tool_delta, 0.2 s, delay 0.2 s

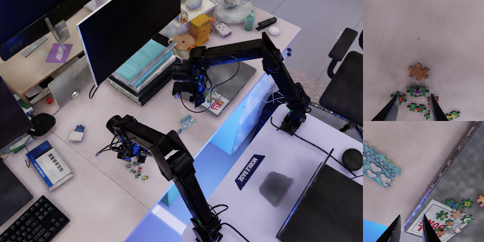R 70 1147 841, 7 100 0, 12 -1 99, 22. L -177 1194 596, -1 100 0, 98 1 -19, 34. Camera 1219, 0 84 55, 100 0 0

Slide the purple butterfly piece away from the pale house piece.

R477521499506501606501 L498501501500499500501
